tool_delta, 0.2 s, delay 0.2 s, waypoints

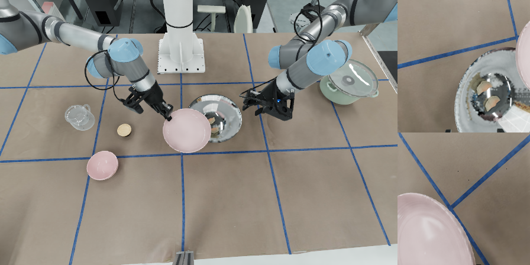R -103 674 371, 35 91 -23, -75 41 52, 7. L 221 603 371, -33 94 7, -92 -34 20, 55. Camera 807, 3 91 41, 100 -3 0

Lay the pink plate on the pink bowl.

R641594452503532564494 L500500500500500500501
